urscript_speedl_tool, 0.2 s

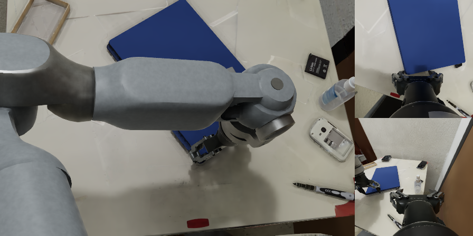R 509 699 237, -30 58 76, 93 2 36, 102. L 206 847 204, -1 100 -3, 90 2 44, 95. Camera 858, 14 94 31, 99 -15 0

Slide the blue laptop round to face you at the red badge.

speedl(in_tool([0.000, 0.000, 0.000, 0.00, 0.00, 0.00]), a=5) # right
rq_move(0) # right
speedl(in_tool([0.004, 0.036, 0.000, 0.00, 0.02, -0.08]), a=5) # left
rq_move(24) # left
